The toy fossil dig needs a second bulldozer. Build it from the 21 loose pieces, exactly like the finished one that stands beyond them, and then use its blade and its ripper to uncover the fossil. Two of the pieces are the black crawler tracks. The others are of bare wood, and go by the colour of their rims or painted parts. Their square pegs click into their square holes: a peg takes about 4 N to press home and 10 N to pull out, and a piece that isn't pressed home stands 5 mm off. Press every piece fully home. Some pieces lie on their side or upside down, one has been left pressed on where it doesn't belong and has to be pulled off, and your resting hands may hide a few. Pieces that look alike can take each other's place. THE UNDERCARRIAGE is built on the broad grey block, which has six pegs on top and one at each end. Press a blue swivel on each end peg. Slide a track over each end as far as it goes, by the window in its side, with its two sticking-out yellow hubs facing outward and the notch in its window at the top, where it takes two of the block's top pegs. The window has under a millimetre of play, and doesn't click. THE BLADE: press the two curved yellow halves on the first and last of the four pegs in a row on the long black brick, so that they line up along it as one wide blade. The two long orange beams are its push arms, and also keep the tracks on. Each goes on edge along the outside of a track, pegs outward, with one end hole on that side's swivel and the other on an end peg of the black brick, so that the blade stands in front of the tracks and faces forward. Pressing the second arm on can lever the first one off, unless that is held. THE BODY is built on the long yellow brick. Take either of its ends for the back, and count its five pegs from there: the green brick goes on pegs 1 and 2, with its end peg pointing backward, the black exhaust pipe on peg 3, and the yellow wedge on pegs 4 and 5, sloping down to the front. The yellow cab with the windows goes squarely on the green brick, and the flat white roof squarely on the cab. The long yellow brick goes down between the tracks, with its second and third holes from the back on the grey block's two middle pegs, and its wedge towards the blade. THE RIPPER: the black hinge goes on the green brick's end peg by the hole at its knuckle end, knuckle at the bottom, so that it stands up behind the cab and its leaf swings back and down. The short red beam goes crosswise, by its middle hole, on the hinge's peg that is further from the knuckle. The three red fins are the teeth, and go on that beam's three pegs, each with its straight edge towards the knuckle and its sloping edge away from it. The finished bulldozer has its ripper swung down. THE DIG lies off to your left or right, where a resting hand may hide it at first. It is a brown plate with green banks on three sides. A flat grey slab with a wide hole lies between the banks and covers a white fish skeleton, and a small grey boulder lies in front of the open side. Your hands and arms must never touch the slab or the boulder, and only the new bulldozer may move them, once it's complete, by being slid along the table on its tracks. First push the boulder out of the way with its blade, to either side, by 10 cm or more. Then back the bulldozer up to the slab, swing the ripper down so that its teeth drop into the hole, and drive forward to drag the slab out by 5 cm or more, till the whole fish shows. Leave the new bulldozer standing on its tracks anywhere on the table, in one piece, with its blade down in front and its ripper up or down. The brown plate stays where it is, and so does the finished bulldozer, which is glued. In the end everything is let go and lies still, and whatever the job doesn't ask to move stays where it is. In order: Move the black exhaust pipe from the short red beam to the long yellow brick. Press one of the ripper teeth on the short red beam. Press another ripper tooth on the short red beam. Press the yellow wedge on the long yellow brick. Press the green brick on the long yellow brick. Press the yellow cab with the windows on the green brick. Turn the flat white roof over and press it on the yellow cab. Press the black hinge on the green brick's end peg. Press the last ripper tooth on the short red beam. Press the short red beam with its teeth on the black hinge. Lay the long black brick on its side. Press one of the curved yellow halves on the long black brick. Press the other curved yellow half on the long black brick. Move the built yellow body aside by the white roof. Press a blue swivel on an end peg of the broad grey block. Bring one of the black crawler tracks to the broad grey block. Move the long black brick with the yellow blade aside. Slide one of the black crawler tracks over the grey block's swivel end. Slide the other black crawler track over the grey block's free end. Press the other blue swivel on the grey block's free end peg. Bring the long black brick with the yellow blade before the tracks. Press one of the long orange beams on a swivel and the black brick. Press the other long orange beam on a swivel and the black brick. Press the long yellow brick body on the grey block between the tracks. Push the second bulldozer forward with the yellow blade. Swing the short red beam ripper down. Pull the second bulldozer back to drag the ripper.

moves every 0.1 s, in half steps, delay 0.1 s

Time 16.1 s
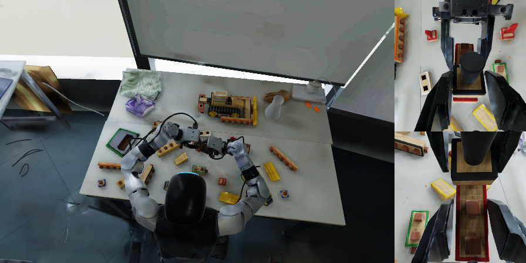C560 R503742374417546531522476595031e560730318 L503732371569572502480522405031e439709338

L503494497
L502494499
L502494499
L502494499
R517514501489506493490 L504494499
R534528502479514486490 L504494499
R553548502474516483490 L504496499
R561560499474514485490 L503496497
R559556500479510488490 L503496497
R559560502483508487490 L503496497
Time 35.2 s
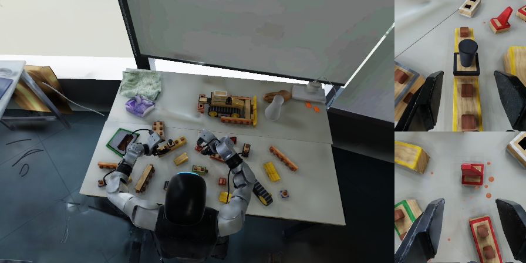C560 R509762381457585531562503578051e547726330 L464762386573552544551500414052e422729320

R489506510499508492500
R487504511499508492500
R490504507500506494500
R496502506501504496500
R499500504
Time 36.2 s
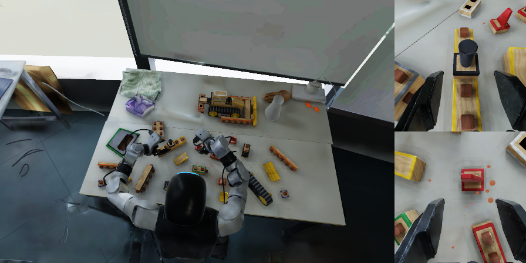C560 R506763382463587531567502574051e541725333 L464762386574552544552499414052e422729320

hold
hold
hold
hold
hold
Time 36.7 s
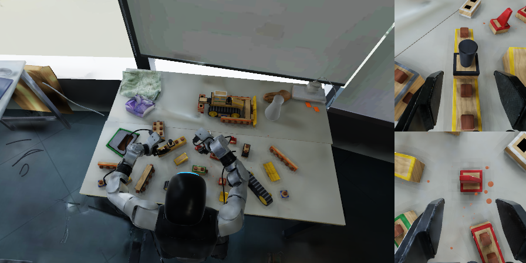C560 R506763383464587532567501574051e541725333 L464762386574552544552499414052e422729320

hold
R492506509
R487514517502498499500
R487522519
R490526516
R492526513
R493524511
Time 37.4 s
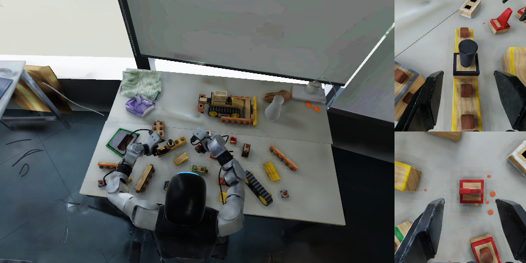C560 R503767386463587532566500575051e537726333 L464762386574552544552499414052e422729320

R493528511
R489532512
R490530509
R494524508
R496516508
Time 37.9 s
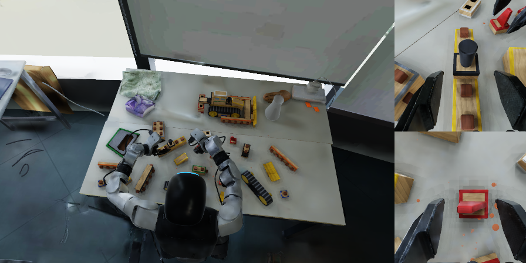C560 R501773388463587532567500575051e533727334 L464762386574552544552499414052e422729320

R497512505
R499506503
hold
R500500500499498498460
R500500500499498498460
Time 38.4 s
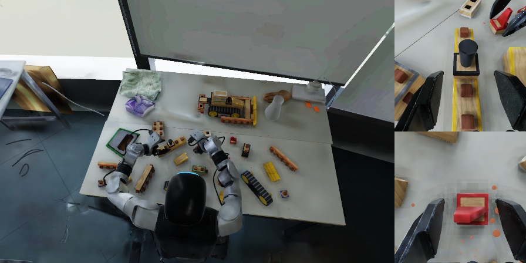C560 R500774389464587533567500574044e532727334 L464762386574552544552499414052e422729320

R500502500499498498462
R497502499500500500470
R497500499500500500470
R497500497500500500470
R497500497
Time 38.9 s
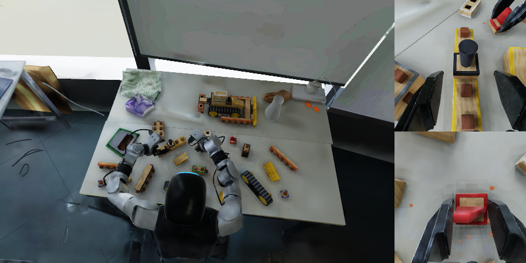C560 R501774389464587533567499574031e531726334 L464762386574552544552499414052e422729320

R497500497
R499502496
R499502496
R499488496
R499474496
R518450486498488501490
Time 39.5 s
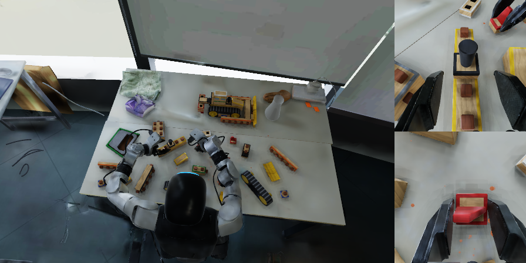C560 R501773389465588533567499574031e533726334 L464762386574552544552499414052e422729320

R536434476499476503490
R553444464498474501490
R549462455496474501490
R535480459497480503490
R540490462497482503490
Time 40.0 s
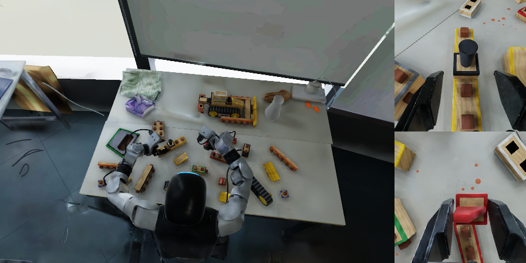C560 R512762385462588529557498582031e545722332 L464762386574552544552499414052e422729320

R539494464497482505490
R542494468499482503490
R526496475499486503490
R517506480499488503490
R515514482497488505490
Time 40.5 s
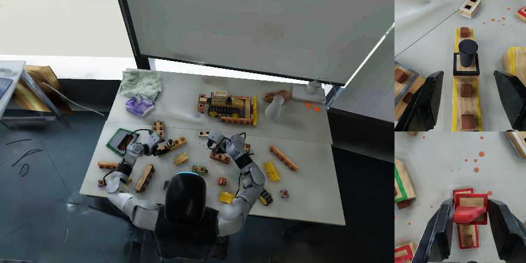C560 R521761379459588524548498588031e555721327 L464762386574552544552499414052e422729320

R517516486497490505490
R515510489499490503490
R516510491499494503490
R516510491499494503490
R514512491
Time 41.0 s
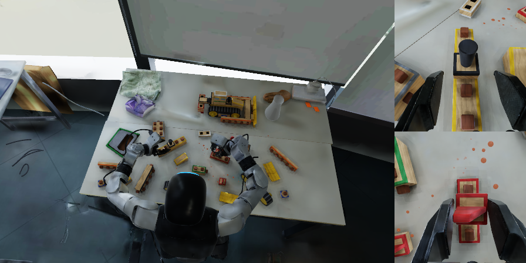C560 R524763376455587520540499592031e557721325 L464762386574552544552499414052e422729320

R517512493498496501490
R513508494
R510504497
R508502498
R508502498
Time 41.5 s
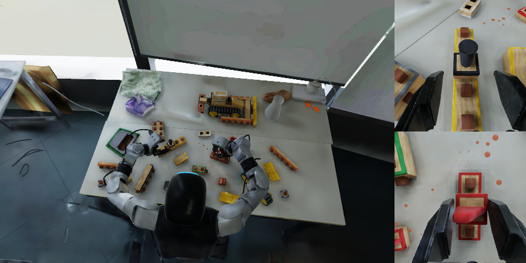C560 R525765375455587519537500593031e558722324 L464762386574552544552499414052e422729320

R508502498
R506502498
R506502498
R506502498
R506502498
R506502498
R506502498
R506502498
R504502499
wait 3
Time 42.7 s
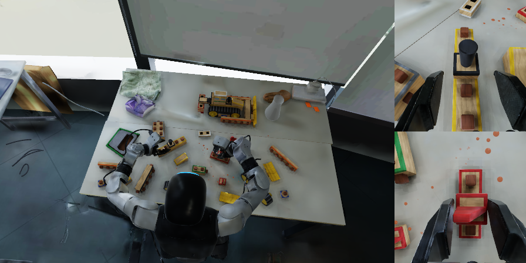C560 R526765375455587518538500593031e559722324 L464762386574552544552499414052e422729320

R506502504494500514490
R509506508490500526490
R506506506489502531490
R501506502488500529490
R498504501493500519490
R496506501497498509490
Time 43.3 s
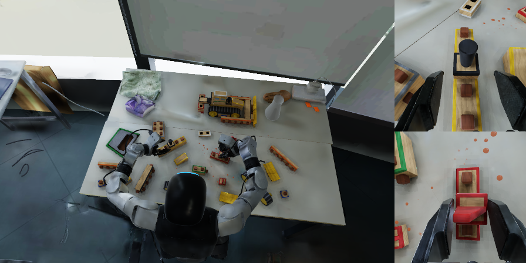C560 R528767376442580513538512592031e557724324 L464762386574552544552499414052e422729320

R496504499
R496508495
R491506492
R487502492
R482502489e509492495
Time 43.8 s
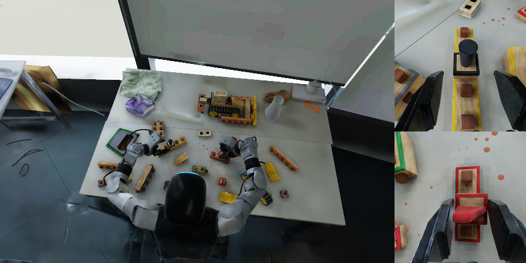C560 R528768376440579513537513592031e557724324 L464762386574552544552499414052e422729320

R479504488e507492496
R484506488496498489490
R484508490496498476490
R491512490507498468490
R498510494519500469490
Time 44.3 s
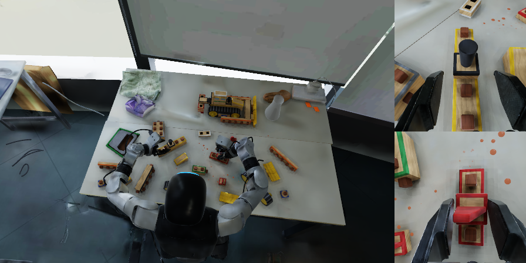C560 R525768375446583513538510592031e558722324 L464762386574552544552499414052e422729320

R503506497515498482490
R506504498506498494490
R504504501
R505504503
R504504501
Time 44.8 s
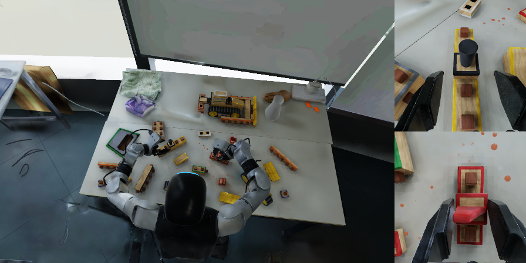C560 R525769374454587518537500593031e560722323 L464762386574552544552499414052e422729320

R504504501
R504502499
R504504499
R504502499
R504504499
R504504499
R502502499
R502504499
R504504499
R504504499
R500502500499502496490
R498500501498502492490
R498502501498502492490
hold
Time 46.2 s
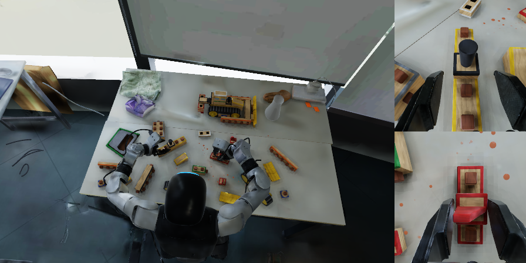C560 R526769374456588518538500592031e559722323 L464762386574552544552499414052e422729320

R497504499
R497508499
R500518494497500497490
R503528489494502496490
R505534484489502493490
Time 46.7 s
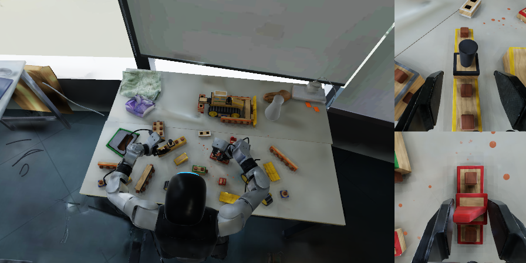C560 R526770374457588518539500592031e559722323 L464762386574552544552499414052e422729320

R508536479487502492490
R511538475487502494490
R512544471490504495490
R510542474486504496490
R512542473482504497490
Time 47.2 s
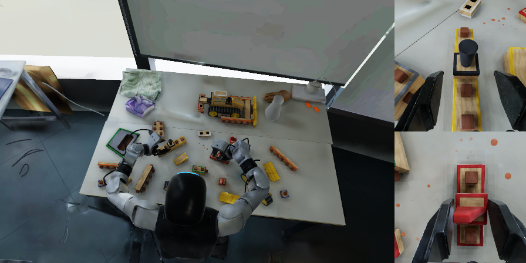C560 R526770374457588519538499592031e559722323 L464762386574552544552499414052e422729320

R506532479486502496490
R504520486492502496490
R499512492497502497490
R497502499500500500490
R497502499
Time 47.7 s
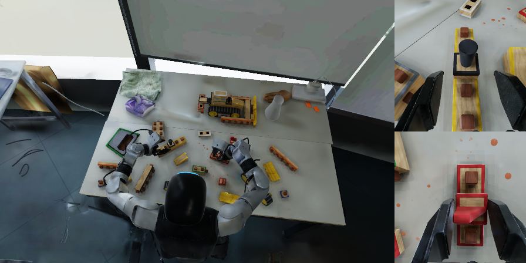C560 R526770374457589518538500592031e559722323 L464762386574552544552499414052e422729320

R497500499
R497502499500500500521
R497502499500500500521
R497502499500500500518
hold
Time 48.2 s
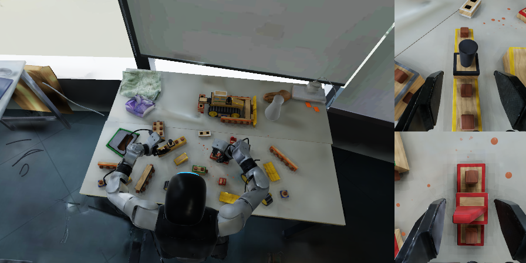C560 R526771374457589518539500592048e559722323 L464762386574552544552499414052e422729320

hold
hold
hold
hold
hold
hold
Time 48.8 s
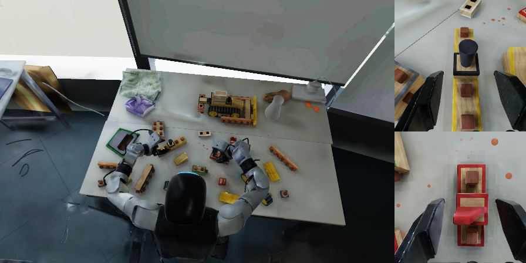C560 R526771374457589518538500592051e559722323 L464762386574552544552499414052e422729320

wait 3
R510480497
R518460492
R526444490
R525440488
R525448467499494503500
R525456446499488504500
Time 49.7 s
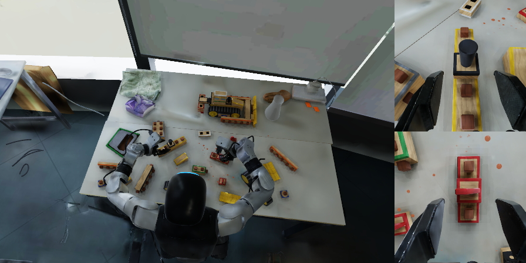C560 R531762372458589518538499592051e563718320 L464762386574552544552499414052e422729320

R522462432499484504500
R512476425502484506500
R505488423502484506500
R499496427502486506500
R496494449504488505500
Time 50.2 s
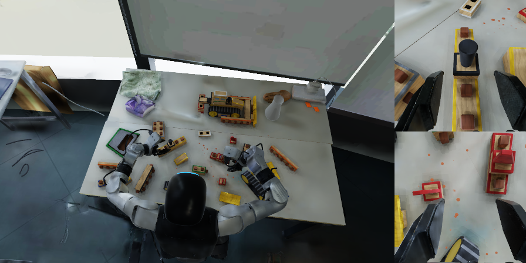C560 R536758356455589513530501595051e571713309 L464762386574552544552499414052e422729320

R492504461503490503500
R490512470503490503500
R491516471501492504500
R493514477501494504500
R494512483
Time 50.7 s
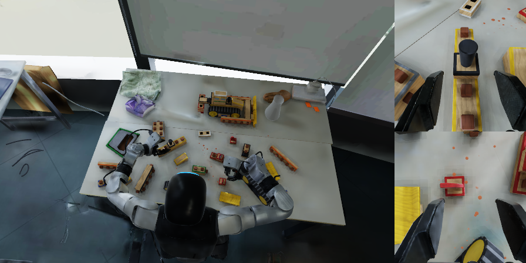C560 R535760348453588511523500597051e574711301 L464762386574552544552499414052e422729320

R497510484501496502500
R500508485
R500508485
R500510485500498500500
R500510487
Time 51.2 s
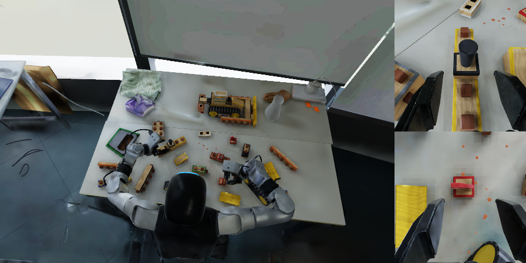C560 R534762344452587510520500598051e574711299 L464762386574552544552499414052e422729320

R501506491
R503504495
R503502497
R503502497
R503502497
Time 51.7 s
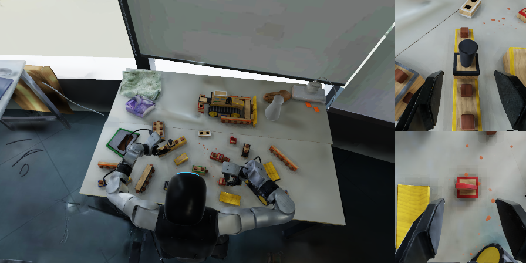C560 R533763343452587510519499598051e574711299 L464762386574552544552499414052e422729320

R504502499
R504502499
R504502499
R504502499
R504502499
R504502499
R504502499
R504502499
R497522499496500501500
R489540497
R487544498
R492534501
R492532502
R488536502
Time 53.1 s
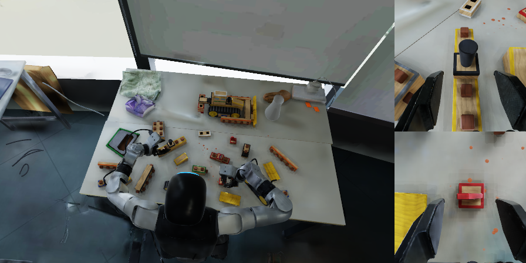C560 R530769343450586508518501598051e574715300 L464762386574552544552499414052e422729320

R490532501
R494526500
R498520501
R497516499
R500510500
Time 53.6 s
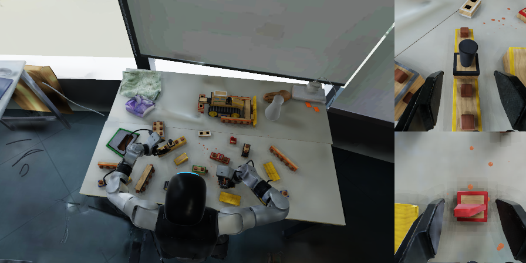C560 R528774344451586508519501598051e573719302 L464762386574552544552499414052e422729320

R501506497
R501504497500500500460
R502504499500500500460
R502502499500500500462
R502502499500500500469
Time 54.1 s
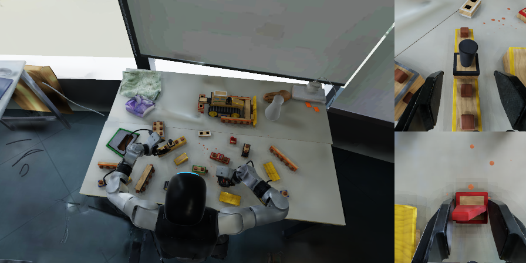C560 R528775344451587508519502598031e572720302 L464762386574552544552499414052e422729320

R502502499500500500470
R502502499500500500470
hold
hold
hold
hold
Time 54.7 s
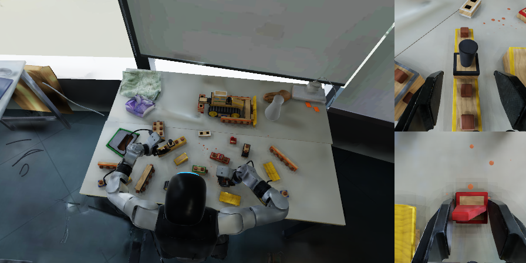C560 R528775344450586508519502598031e573719302 L464762386574552544552499414052e422729320

R500486500
R500472500
R509442527499506498490
R515422554500514500490
R523436572501518502490
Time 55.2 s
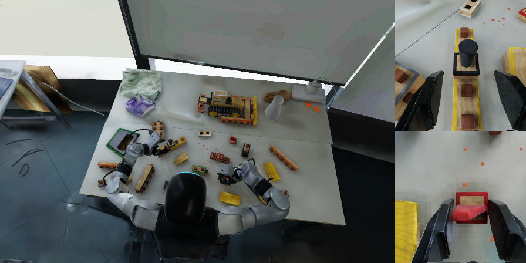C560 R529769347452587510521500598031e572717303 L464762386574552544552499414052e422729320

R530462572498518501490
R525480565498512501490
R524488549499510498490
R521502539499508498490
R515508535500508500490
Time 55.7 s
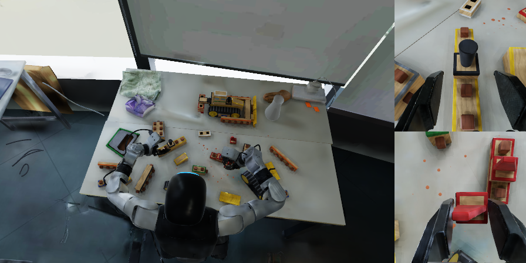C560 R534762360453587515531501595031e570716311 L464762386574552544552499414052e422729320

R513510534502506499490
R511506528502506499490
R508502525
R505500522502504499490
R505500522
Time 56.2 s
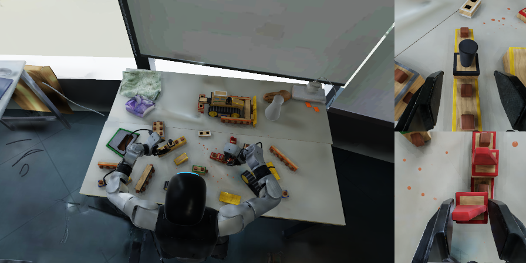C560 R537764366453587517536502593031e568718314 L464762386574552544552499414052e422729320

R504500520504502499490
R504500520504502499490
R503498516
R500496513
R499494509
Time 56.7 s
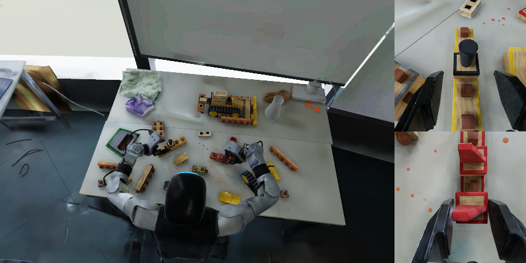C560 R538766369454587518539501592031e566719316 L464762386574552544552499414052e422729320

R497492505
R496492506
R496492506
R496492506
R495492504
R496492506
R497494503
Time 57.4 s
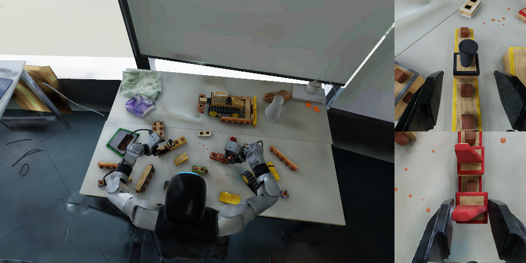C560 R538766369454587518539501592031e566719316 L464762386574552544552499414052e422729320

R497494503
R497494503
R497494503
R497494503
R497494503
R497494503
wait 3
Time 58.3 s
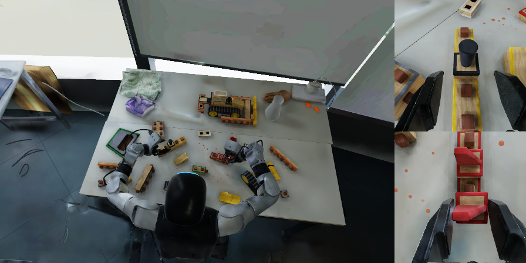C560 R538765370454587519538500592031e566719316 L464762386574552544552499414052e422729320

hold
R488502502499502498490
R478506505
R478508503511502503490
R485508499524502509490
R491504497530502514490
R489494504530498515490
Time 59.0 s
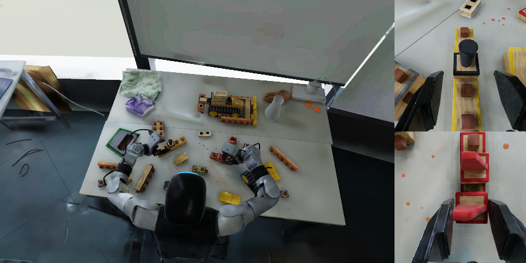C560 R535768369454585525540495592031e567721314 L464762386574552544552499414052e422729320

R489494506520498510490
R493496504510498505490
R496500501
R499506498
R499506503
